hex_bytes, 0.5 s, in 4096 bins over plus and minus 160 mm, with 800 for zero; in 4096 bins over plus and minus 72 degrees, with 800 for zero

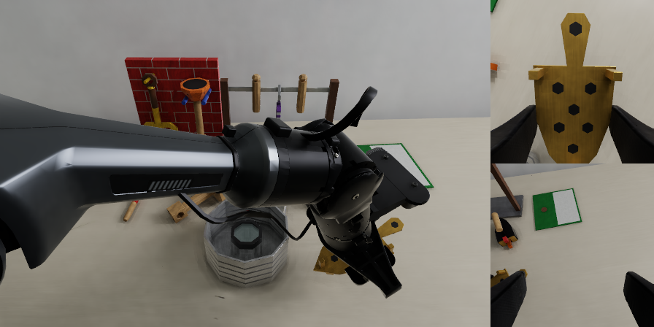R 312 189 243, 7 70 71, 99 5 -14, 85. L 137 375 284, 32 90 31, 42 16 -89, 62. Camera 452, -1 62 78, 100 2 0

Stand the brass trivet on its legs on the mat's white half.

77C4959EA9DE637AEF25C91C356646910B91A8CC7A
